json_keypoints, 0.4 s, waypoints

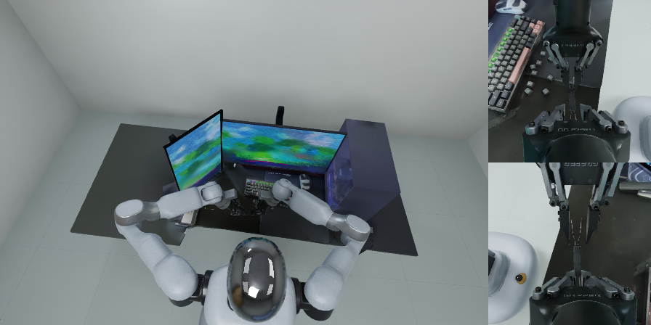R 438 -2 97, -8 45 -89, 98 18 0, 10. L 430 43 134, 9 -53 -84, -98 -18 0, 26. Camera -105 38 1426, 55 2 -83, 8 -100 3
{"right": {"points": [448.0, -56.3, 203.4, 423.4, -5.1, 96.7, 453.0, 0.2, 96.6]}, "left": {"points": [419.1, 106.1, 234.9, 407.8, 38.5, 133.8, 453.0, 46.5, 133.8]}}

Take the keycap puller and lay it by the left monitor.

{"right": {"points": [447.8, -55.4, 202.9, 428.1, -3.4, 96.0, 447.8, 0.1, 96.0]}, "left": {"points": [421.4, 91.0, 207.9, 410.7, 23.3, 106.8, 455.5, 31.1, 107.1]}}
